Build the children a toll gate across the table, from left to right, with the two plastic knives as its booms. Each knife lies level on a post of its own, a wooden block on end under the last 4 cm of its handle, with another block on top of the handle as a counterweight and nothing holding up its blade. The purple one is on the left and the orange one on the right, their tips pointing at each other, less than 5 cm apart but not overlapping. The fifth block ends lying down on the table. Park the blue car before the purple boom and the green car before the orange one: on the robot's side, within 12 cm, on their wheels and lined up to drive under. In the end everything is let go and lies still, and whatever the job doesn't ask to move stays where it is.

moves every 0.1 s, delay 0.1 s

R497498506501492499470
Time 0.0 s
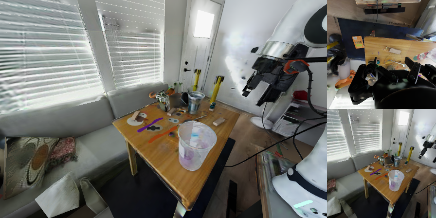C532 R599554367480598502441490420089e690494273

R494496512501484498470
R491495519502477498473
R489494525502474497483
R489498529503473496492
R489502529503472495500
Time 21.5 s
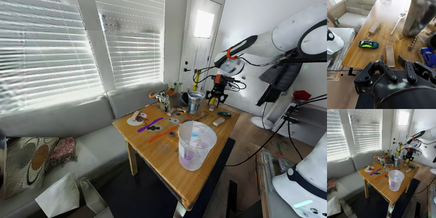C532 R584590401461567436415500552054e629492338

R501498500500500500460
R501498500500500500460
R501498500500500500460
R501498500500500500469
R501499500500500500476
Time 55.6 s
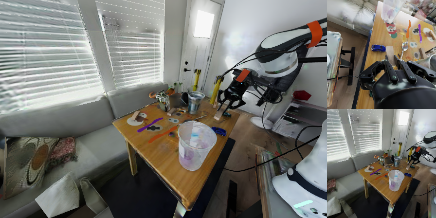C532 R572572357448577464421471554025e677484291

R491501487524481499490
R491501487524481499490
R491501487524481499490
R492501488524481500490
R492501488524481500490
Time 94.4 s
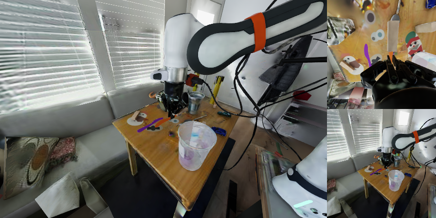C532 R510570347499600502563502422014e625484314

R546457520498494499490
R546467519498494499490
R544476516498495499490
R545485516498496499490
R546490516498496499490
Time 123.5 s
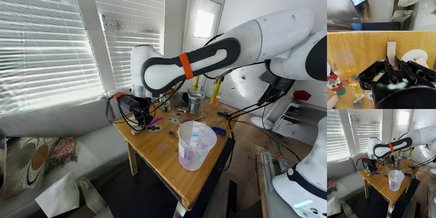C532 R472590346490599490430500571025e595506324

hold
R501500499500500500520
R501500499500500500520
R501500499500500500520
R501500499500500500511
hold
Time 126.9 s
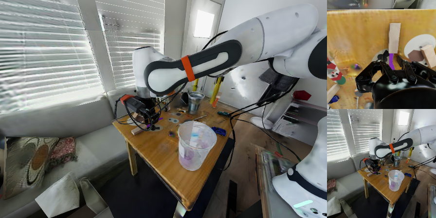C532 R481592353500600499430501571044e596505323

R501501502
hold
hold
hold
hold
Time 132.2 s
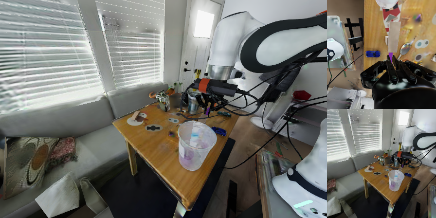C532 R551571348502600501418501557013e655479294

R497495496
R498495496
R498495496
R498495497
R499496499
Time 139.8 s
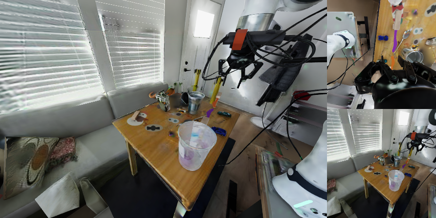C532 R571538354501600500417501555051e668482286

hold
hold
hold
hold
hold
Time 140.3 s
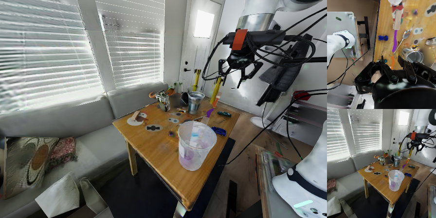C532 R571538354501600500417501555051e668482286

done
